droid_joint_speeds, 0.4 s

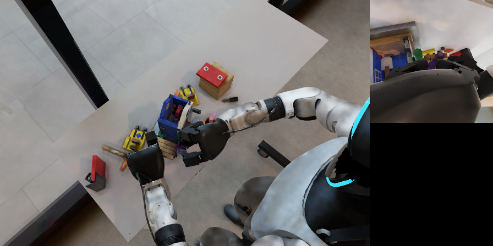R joints -38 -36 62 2 -91 -3 -35, 277 43 101, 59 42 -69, -37 90 23, 11, tips -19 80 126, -19 97 121, -51 43 53. L joints -24 39 -42 14 39 -1 35, 339 96 84, 41 -47 -78, 59 -51 62, 29, tips 20 62 127, 15 92 124, 47 33 51. Camera 134 191 719, 28 -30 -91, -73 -68 0

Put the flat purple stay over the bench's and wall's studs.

[-0.01, 0.00, 0.01, -0.02, -0.03, -0.01, 0.06, 1.00, 0.000, 0.000, 0.000, 0.000, 0.000, 0.000, 0.000, 0.000, 0.000, -0.01, -0.02, 0.00, 0.09, -0.01, -0.07, 0.05, 0.62, 0.000, -0.003, 0.001, 0.001, 0.002, 0.001, 0.000, 0.000, 0.000]
